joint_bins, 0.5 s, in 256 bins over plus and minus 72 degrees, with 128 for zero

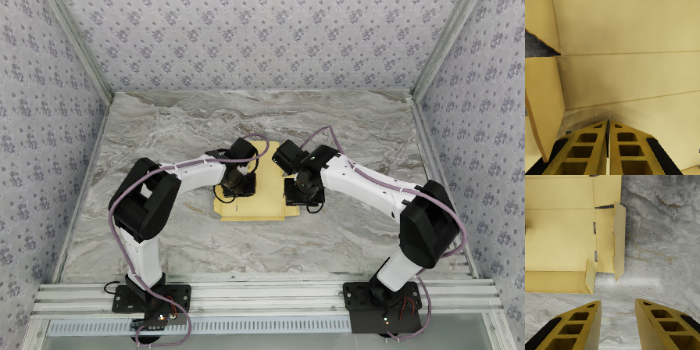R joints 44 92 70 -60 4 44, 236 -93 105, 16 4 -99, -1 -100 -4, 29. L joints -38 108 66 -29 6 -34, 314 58 15, 20 -26 -95, -6 -97 25, 0. Camera -186 15 942, 52 -1 -86, -1 -100 0

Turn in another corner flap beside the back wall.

101 128 130 128 112 102 109 128 125 133 118 128 128 0
